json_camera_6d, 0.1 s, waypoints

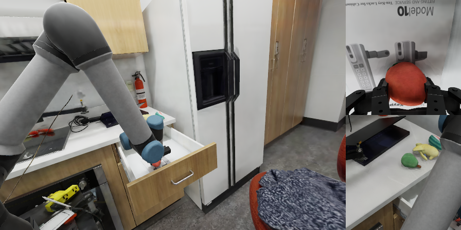R -98 259 803, -7 80 60, -85 26 -45, 37. Camera 355, -13 -94 -32
{"arm": {"position": [-0.098, 0.259, 0.803], "rotation": [0.514, 0.542, -0.665, -0.855, 0.264, -0.447], "gripper": 0.037}}

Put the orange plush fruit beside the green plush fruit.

{"arm": {"position": [-0.100, 0.176, 0.755], "rotation": [0.510, 0.549, -0.662, -0.858, 0.269, -0.437], "gripper": 0.000}}
